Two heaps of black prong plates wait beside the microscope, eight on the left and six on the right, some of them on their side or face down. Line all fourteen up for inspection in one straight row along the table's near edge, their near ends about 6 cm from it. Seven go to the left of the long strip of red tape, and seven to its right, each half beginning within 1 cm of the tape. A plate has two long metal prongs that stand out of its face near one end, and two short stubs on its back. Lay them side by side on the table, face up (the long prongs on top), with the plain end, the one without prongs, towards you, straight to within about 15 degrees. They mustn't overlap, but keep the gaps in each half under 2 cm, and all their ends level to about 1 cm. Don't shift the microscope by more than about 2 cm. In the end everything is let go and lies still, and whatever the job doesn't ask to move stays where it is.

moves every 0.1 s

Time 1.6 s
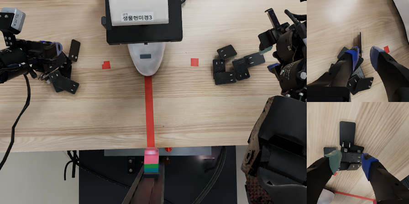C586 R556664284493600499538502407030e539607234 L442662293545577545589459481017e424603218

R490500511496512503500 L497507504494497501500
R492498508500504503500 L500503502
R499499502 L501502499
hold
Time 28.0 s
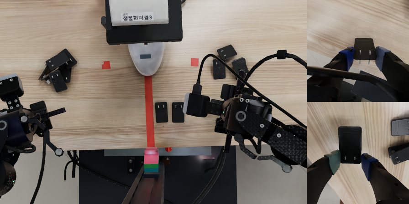C586 R535670256504600509518491598029e572592223 L424668251476597505594521528029e424601198

R498516494498503500500 L504500498465509487500e498508548
R498513498 L505502497465508485500
R498511499 L504502497466508484500
R498507499 L497505498473506488500
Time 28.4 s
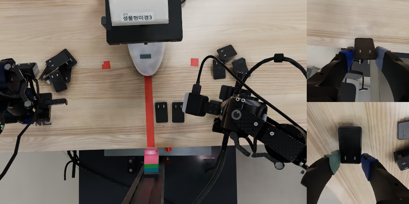C586 R535674256505600508520491598029e570594223 L429669248499592461600504508029e421600219

R498504498 L490508500480505493500
R498502498 L495510500489502496500
R498502498 L500511501497500499500
R499502499 L501507501
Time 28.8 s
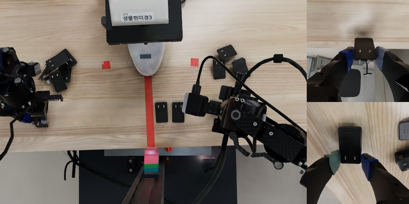C586 R535675256505600508520491598029e570594223 L427673247502586448600500505029e422598229

R499502499 L501502501e499497504
Le497496504
L499500502
hold
